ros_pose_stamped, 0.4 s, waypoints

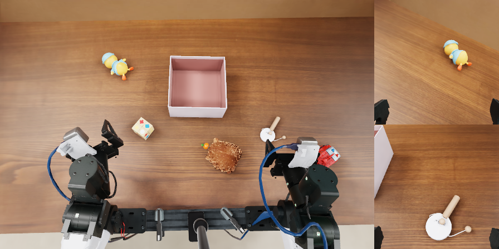R 206 -254 129, 89 -1 -45, -3 -100 -4, 92. L 247 284 154, 92 25 -30, 34 -89 31, 86. Camera 61 29 780, 30 -1 -95, -2 -100 0
right_pose: {position: {x: 0.2062, y: -0.2537, z: 0.1293}, orientation: {x: -0.852, y: 0.021, z: -0.523, w: 0.009}}
right_gripper: {position: 0.0924}
left_pose: {position: {x: 0.2470, y: 0.2839, z: 0.1540}, orientation: {x: 0.772, y: 0.235, z: 0.591, w: 0.018}}
left_gripper: {position: 0.0864}

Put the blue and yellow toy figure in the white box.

left_pose: {position: {x: 0.3649, y: 0.2818, z: 0.1373}, orientation: {x: 0.856, y: 0.328, z: 0.400, w: 0.002}}
left_gripper: {position: 0.0859}
